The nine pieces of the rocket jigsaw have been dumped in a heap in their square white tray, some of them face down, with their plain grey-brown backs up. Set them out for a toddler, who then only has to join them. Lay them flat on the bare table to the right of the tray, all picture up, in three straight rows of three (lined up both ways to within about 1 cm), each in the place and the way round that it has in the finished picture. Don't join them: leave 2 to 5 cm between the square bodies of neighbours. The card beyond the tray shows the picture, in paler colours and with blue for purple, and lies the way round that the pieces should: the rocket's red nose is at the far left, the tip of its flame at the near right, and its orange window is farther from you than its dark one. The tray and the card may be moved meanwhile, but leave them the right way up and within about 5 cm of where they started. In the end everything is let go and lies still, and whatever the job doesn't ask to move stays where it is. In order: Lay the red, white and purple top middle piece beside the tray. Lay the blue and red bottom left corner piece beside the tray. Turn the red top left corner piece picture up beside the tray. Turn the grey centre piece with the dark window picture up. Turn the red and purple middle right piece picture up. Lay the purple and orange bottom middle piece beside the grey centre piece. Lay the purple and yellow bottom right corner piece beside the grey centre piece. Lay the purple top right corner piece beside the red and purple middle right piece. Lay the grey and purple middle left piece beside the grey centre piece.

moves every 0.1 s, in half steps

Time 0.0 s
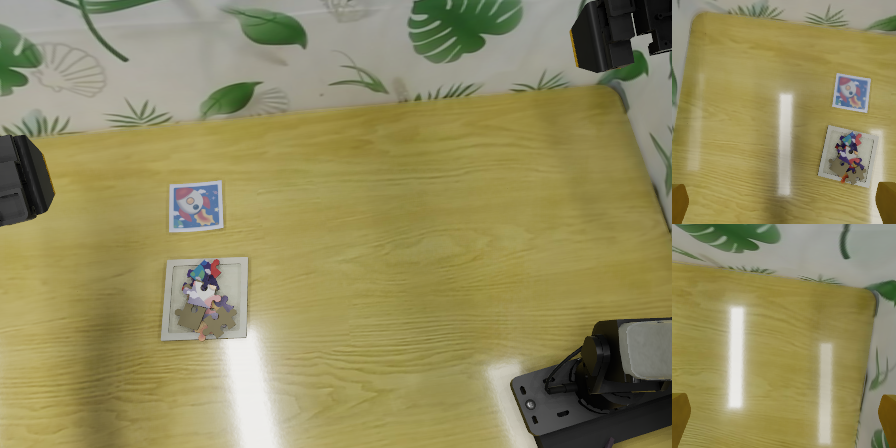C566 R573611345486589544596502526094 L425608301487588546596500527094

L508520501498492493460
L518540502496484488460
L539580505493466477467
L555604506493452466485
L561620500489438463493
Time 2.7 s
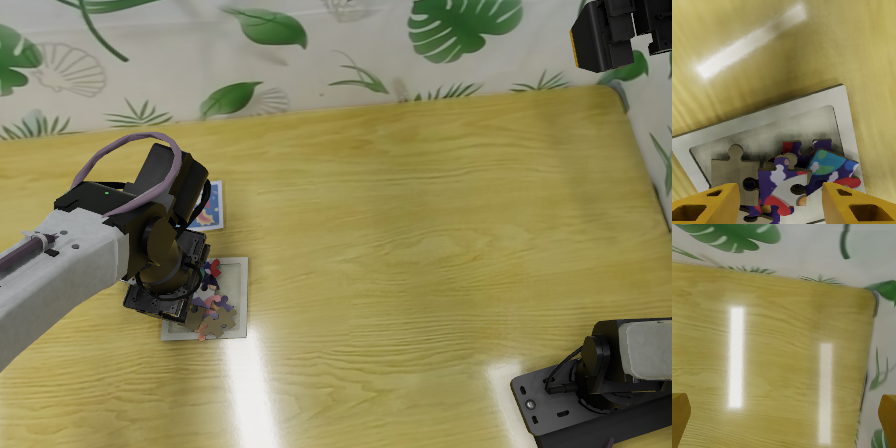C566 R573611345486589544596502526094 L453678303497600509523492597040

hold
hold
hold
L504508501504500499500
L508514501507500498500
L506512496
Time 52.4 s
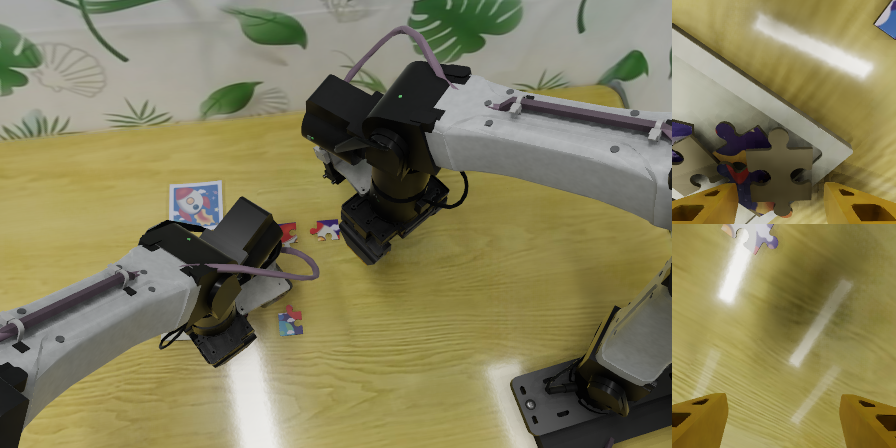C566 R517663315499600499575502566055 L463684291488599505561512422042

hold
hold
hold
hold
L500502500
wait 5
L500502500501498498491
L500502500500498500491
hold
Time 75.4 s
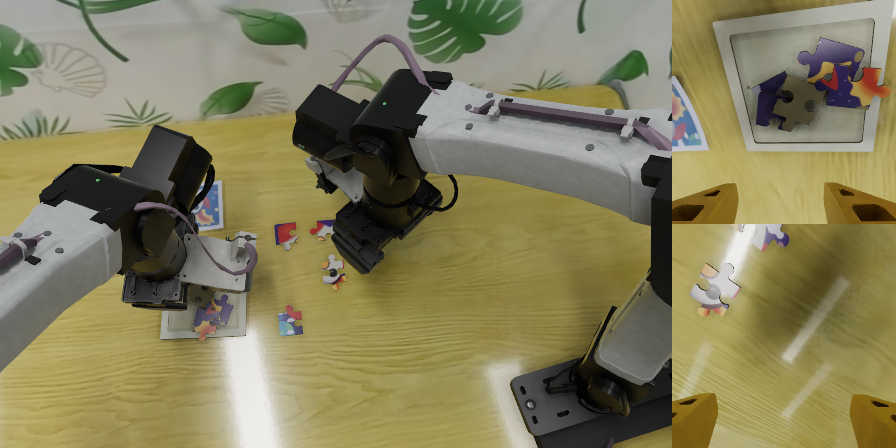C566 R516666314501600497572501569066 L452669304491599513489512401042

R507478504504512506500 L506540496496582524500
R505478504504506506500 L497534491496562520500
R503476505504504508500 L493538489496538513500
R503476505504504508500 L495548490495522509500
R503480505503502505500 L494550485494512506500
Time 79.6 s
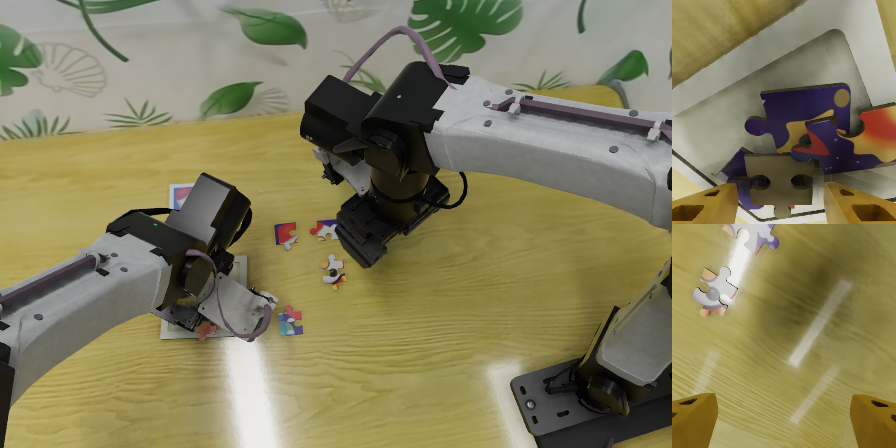C566 R517663315499600499575502566066 L454684303485597518455510411042

hold
hold
L503500499500500500491
L503500499500500500491
L500498500500500500488
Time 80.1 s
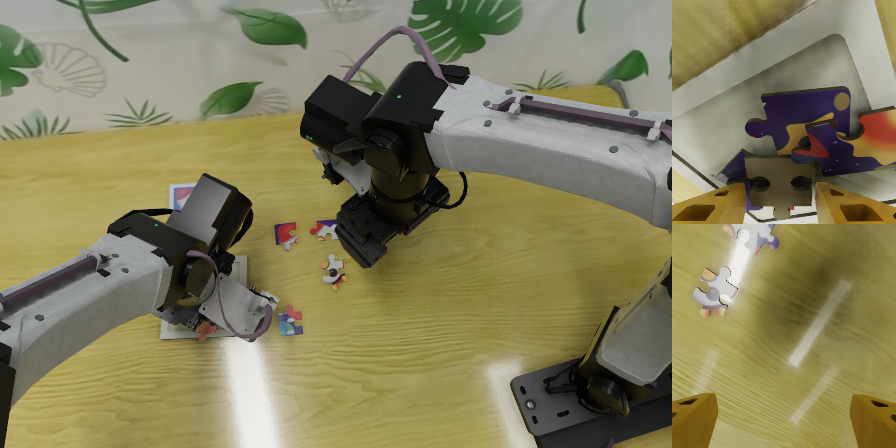C566 R517663315499600499575502566066 L455684303485597519456510411032

L500498500500500500492
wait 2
L505484510505500497500
L510472520510500495500
L514456528515500492500
L517442537520500492500
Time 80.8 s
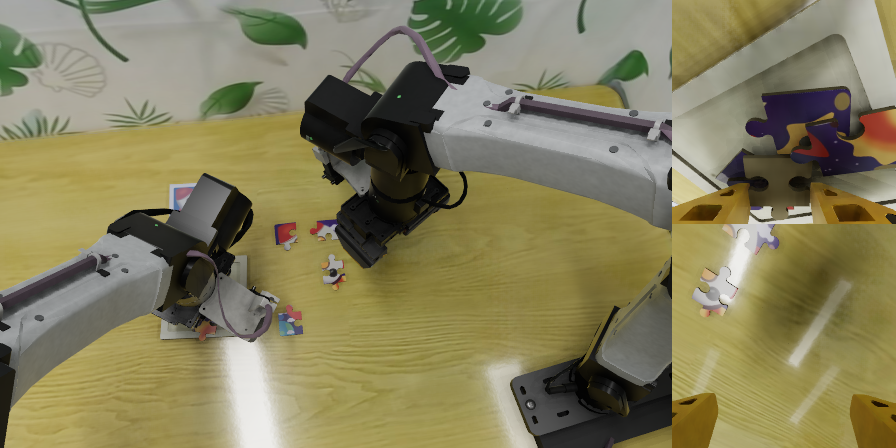C566 R517663315499600499575502566066 L455684303485597519456511411029

L516428527513500494500
L514418515503500499500
L512426508500500500500
L515436513503500499500
L512452515508500496500
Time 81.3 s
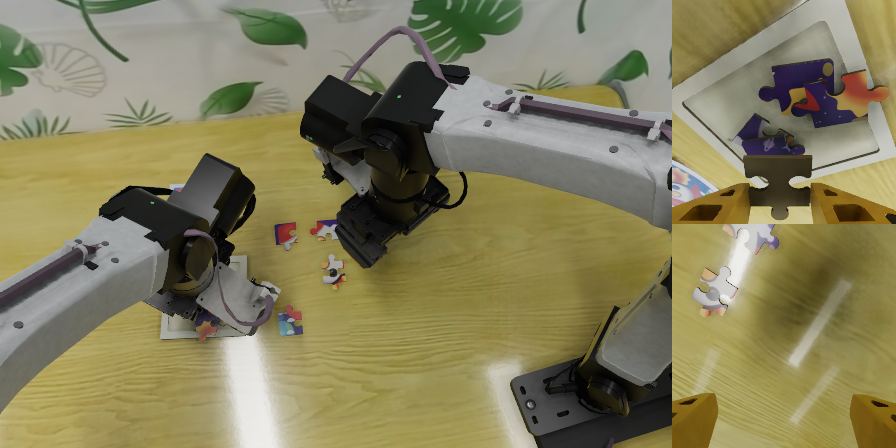C566 R517663315499600499575502566066 L455676303483597515456506411029

L511460518510500495500
L509466518510500495500
L509466518510500495500
L509466518510500495500
L509466518510500495500
L508470513508500496500
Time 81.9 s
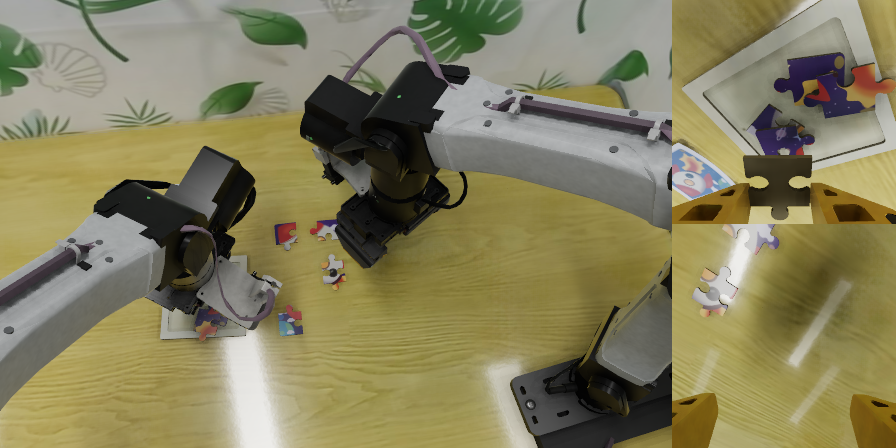C566 R517663315499600499575502566066 L456673304484597517456508411029

L506482508
L503494503
hold
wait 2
R494496500501492511507 L502496501504490489500
R490492499502484520507 L504490501510482476500
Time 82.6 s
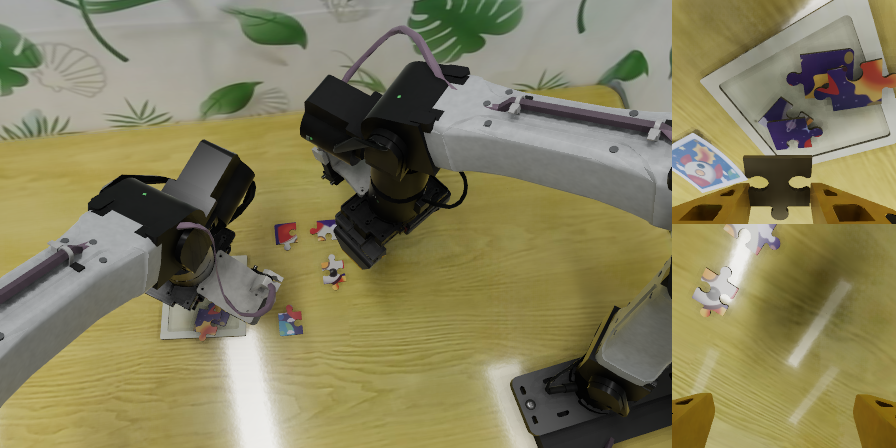C566 R517663315499600499574502567069 L457671305485597519456510411029

R485480495504466539500 L509478497517464451500
R486476485506452553500 L513476492519450430500
R487474477510438558500 L516480484512444415500
R484478471514430559500 L525486481506444407500
R482482466523424558500 L532490479499452403500
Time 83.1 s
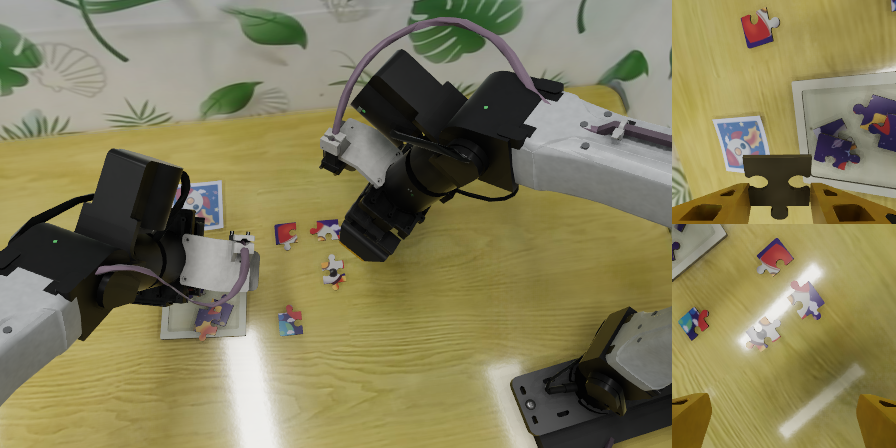C566 R510655317457590506546516587072 L460661309520589541498543410029

R481486464527422558500 L537490477495458401500
R477488461536422556500 L542490476491466402500
R475488460542422556500 L543490472487474401500
R476492458549424555489 L543492472482484403500
R477494456554426554489 L544492470479490404500
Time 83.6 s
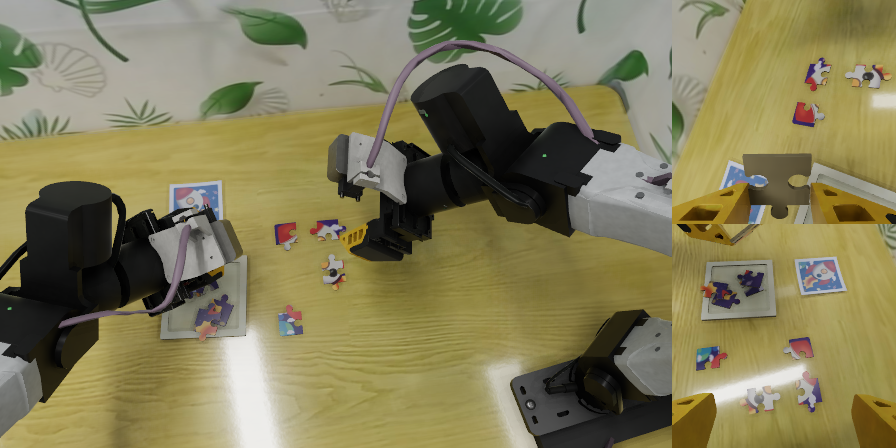C566 R503649317424565505504496600067 L466655310553564555539539416029

R477498454561428552494 L546492469478500408500
R476502452564430549500 L543494466473508411500
R478506452571434547500 L541500465469516418500
R477516454573438546500 L540514463462524426500
R479530455574444542500 L539520460459530433500
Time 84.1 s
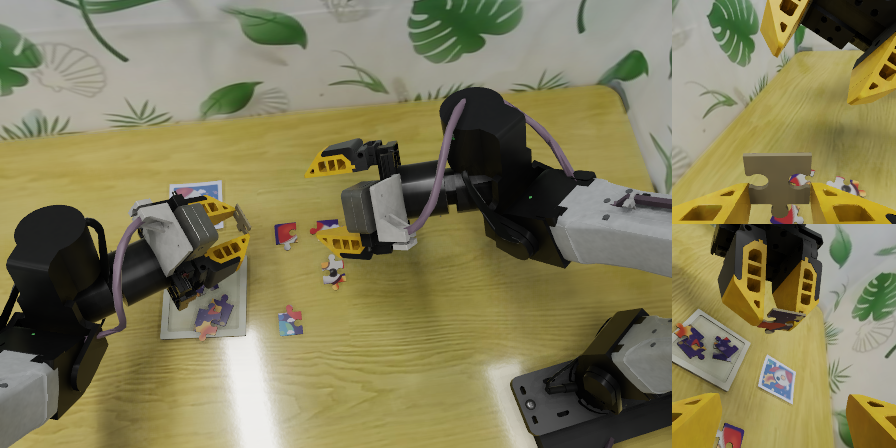C566 R493640314403523494480434572062 L477645311583521552550515415029

R482536454577448541500 L536518463457534439500
R483536456576454536500 L529522463455538451500
R483540456573458533500 L527524465454540461500
R492538461557468524500 L518522470460534474500
R495536465542474514500 L511516479468526483500
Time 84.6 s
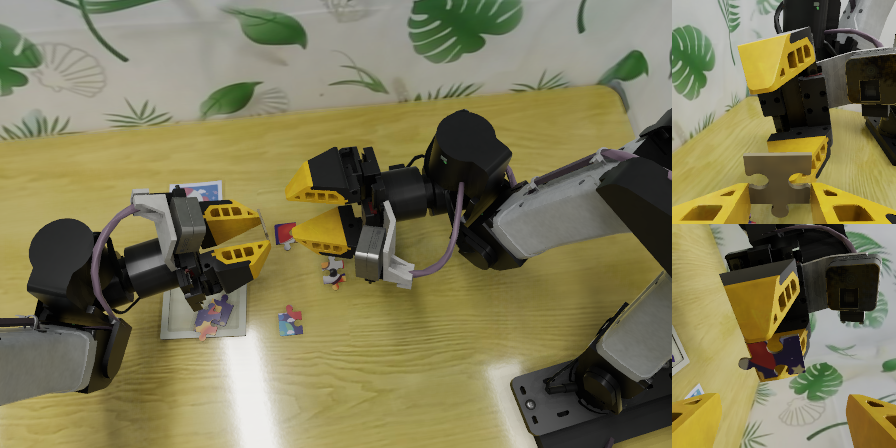C566 R488641311403502478492403524062 L483644307595501532532490406029

R499522470523482506500 L505512485478516490500
R499516477510488501500 L501512490487510496500
R499510483504492501500 L498514493490506499500
R501510485500494500500 L497514497494504500500
R500512487499494497500 L497514497
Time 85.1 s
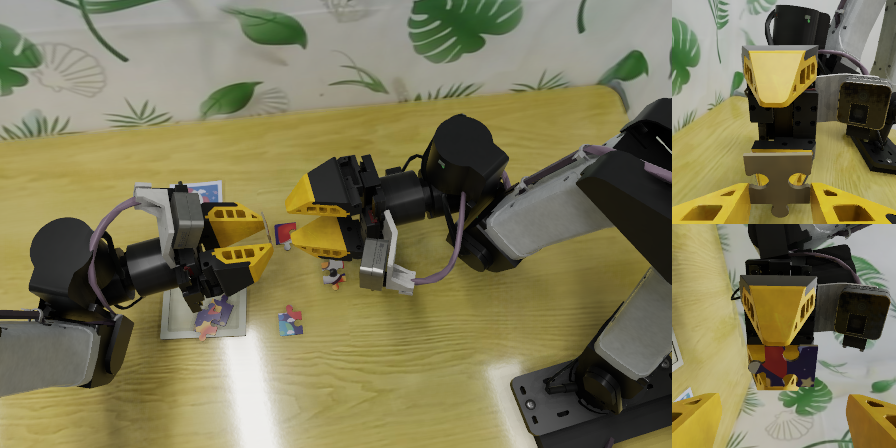C566 R488642309404501473495401515062 L484643306596500528527483405029

R500512487497496497500 L496516499
R499512489 L496512499
R500510494 L496508499
R501508496 L496502499
R503504499 L496502501
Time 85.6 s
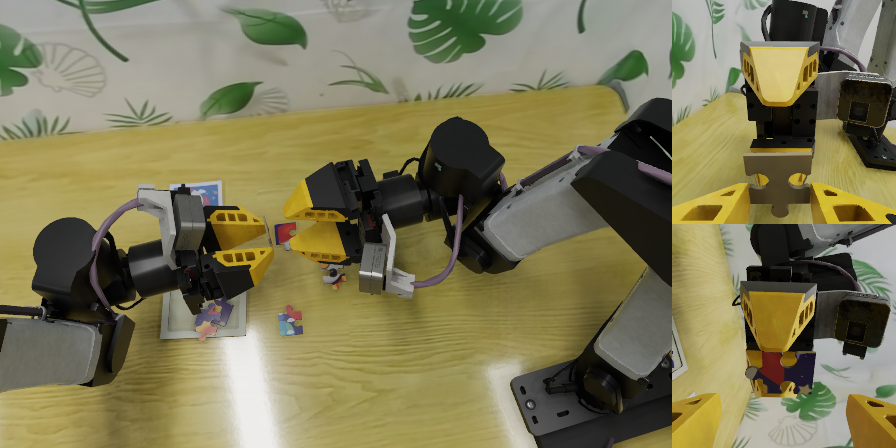C566 R487643308404502472494401515062 L484645306597500526526482405029

R503504497 L496502501
R503504497
R503504499
R503504499
R503504499
R503504499
hold
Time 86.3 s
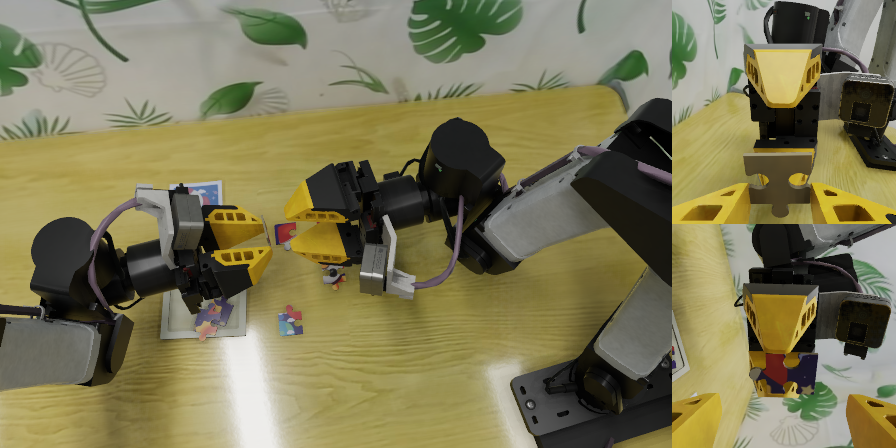C566 R488643308404502472493401516062 L483645306596500526526482405029

hold
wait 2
R490500499498498499500
R482500496497498497500
R478498497
R477492501
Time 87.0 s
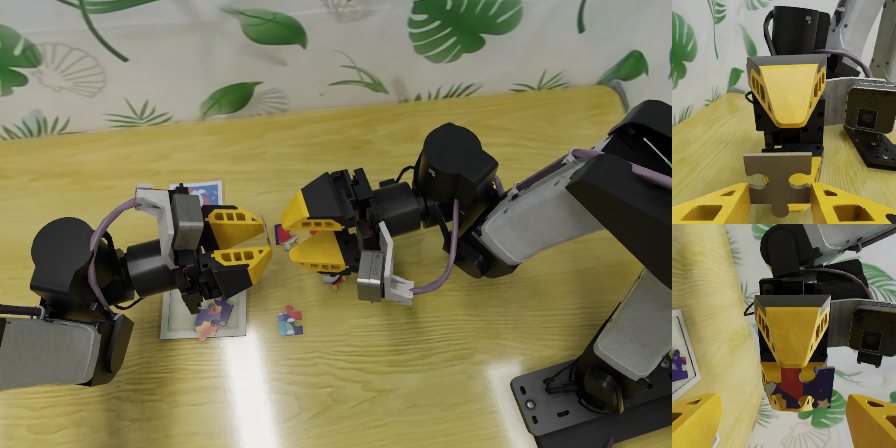C566 R487645306405504469490402518062 L483645306596500526526482405029

R472486507
R470486509
R472486514503504503500
R474486514503506503500
R476486515503506503500
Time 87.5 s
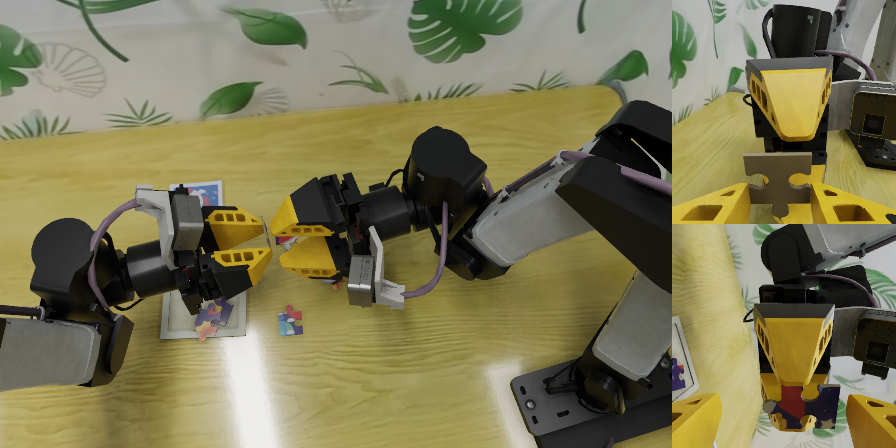C566 R484645304405504468490402518062 L483645306596500526526481405029

R478486516503506503500
R482486517503506503500
R484486516503506503500
R484484516
R486484516
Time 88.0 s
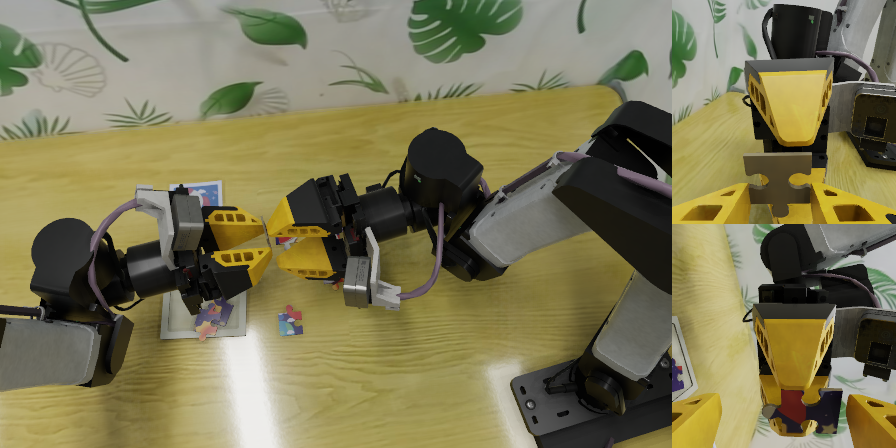C566 R483645304405504468490402518062 L483645306596500526526481405029

R486484516
R490488511
R494494506
R497496503
R497498501
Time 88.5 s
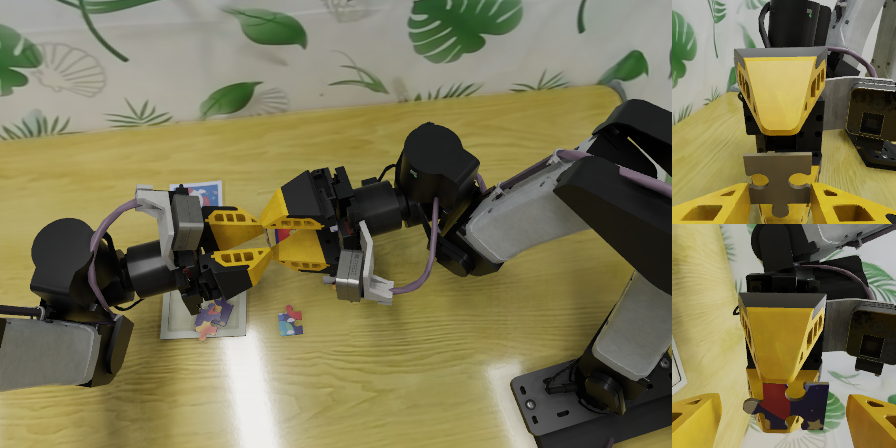C566 R482644306405503470491402517062 L483645306596500526526481405029

hold
hold
hold
R500500500500498500482
R500500500500498500482
R500500500500498500491
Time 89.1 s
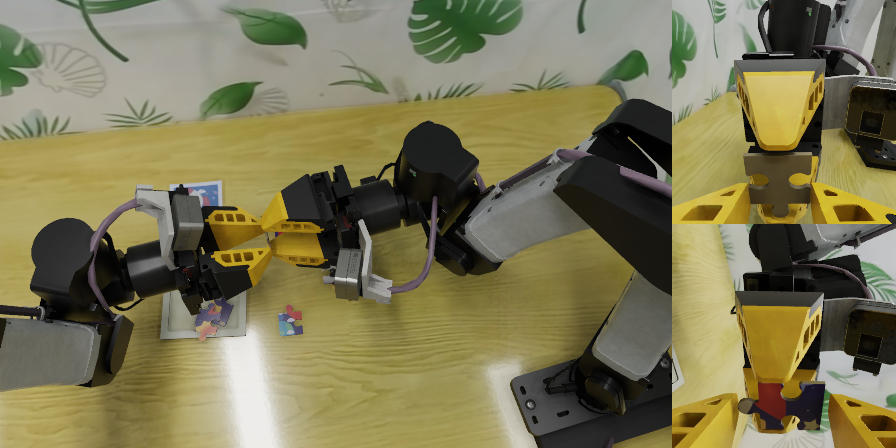C566 R481643306405503470492402517044 L483645306596500526526481405029

hold
hold
hold
R502500501500500500492
R502500501500500500492
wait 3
R502500501500500500507
hold
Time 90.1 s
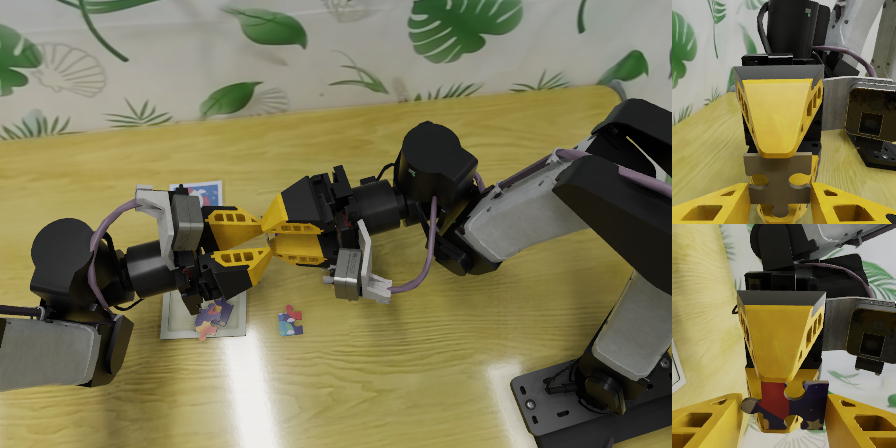C566 R481644306405503470491402517039 L483645306596500526526482405029

L500500500500500500519
L500500500500500500519
L500500500500500500511
hold
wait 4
R510500501 L480500496
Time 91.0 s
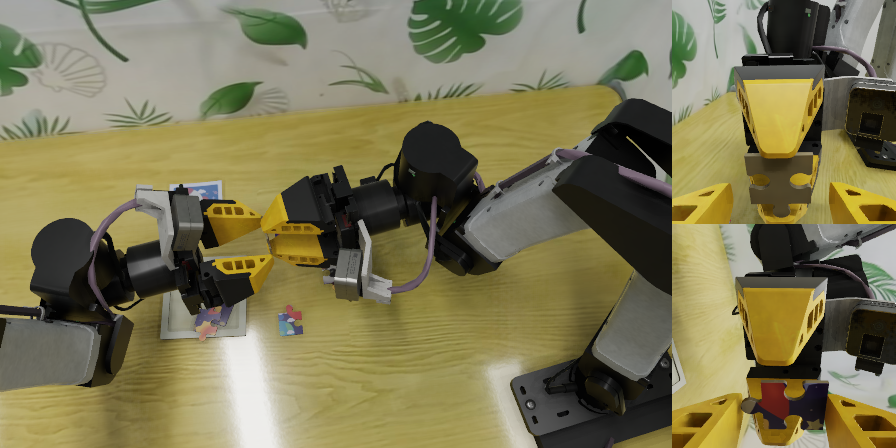C566 R481644306405503470491402517039 L483645306596500527526481405047

R520500504 L463500490
R524502504484504490500 L462500487495496503500
R528506503468508481500 L474496483491494503500
R539508503439518467500 L474490483486484510500
R546506509420530456500 L465488486482472517500
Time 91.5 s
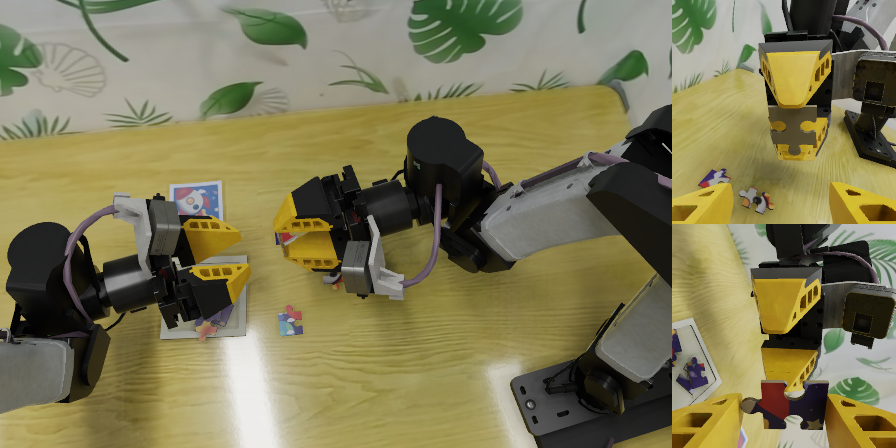C566 R486647306405512471477410538039 L476649303594509533534465413047

R547510516407542450500 L456488492487466527500
R545512522405550449500 L453488501490464535500
R545520524405556449500 L451494507492468544500
R544524525406560447500 L449488519495472551500
R538522530412564449500 L449482527499478559500
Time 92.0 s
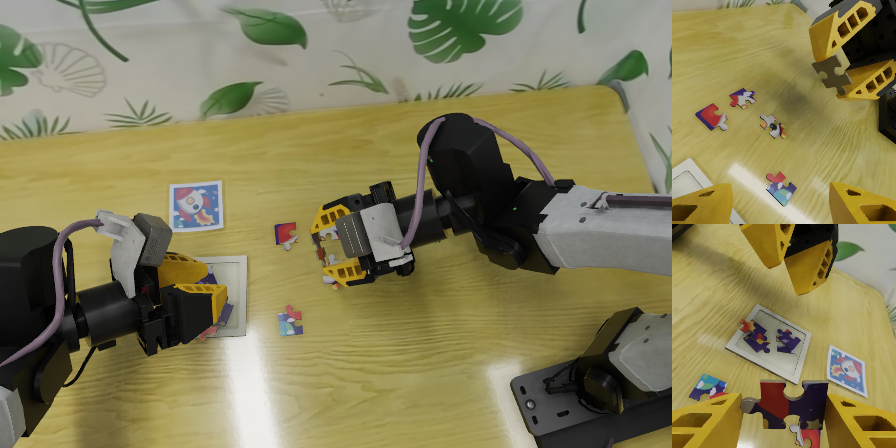C566 R496655306410540483469468590039 L467655298580543542560452436047

R532512536419568452500 L448486529496484562500
R526504541427574452500 L451494528492490567500
R527508539432576450500 L453500526490496568500
R526512536439580450500 L456510523485504571500
R526514536443582449500 L458518519478508573500
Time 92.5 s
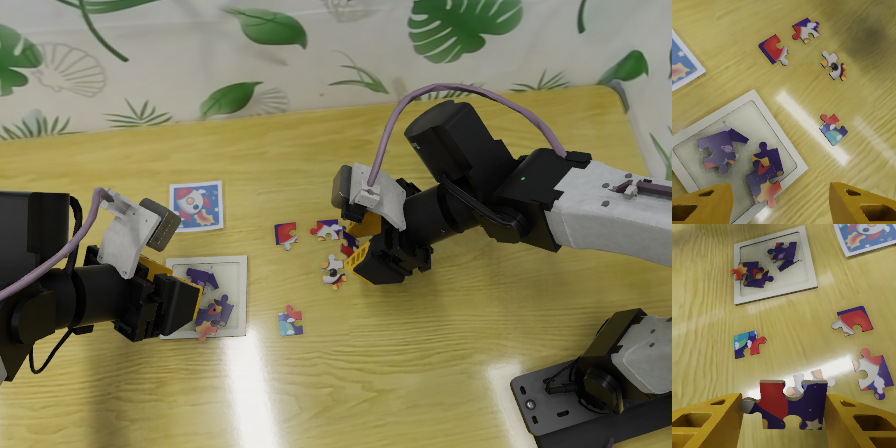C566 R505661309427568492511524596039 L458659298552579532580468448047

R523522531448584447500 L459520520475514574500
R524530529451586444500 L461522521475520574500
R525536527460588442500 L461520521476524572500
R525536527467590442500 L462518519475528568500
R523536527477590442500 L470508520482524553500
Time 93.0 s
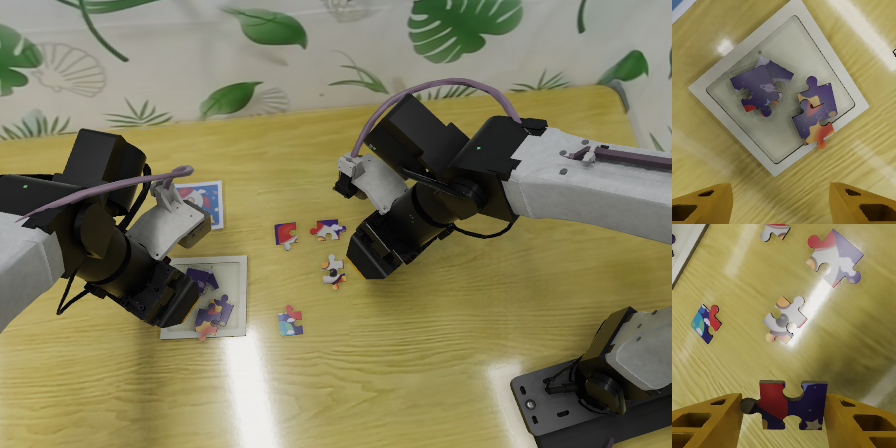C566 R512669310459591494568535564039 L451667297514599502582489444047

R523536527484590442500 L477500520491522539500
R521536526494586443500 L487490519501516523500
R518534527500582445500 L496486518504512512500
R513526525506566458500 L504484514504508506500
R507518523510550470500 L506484513503506503500
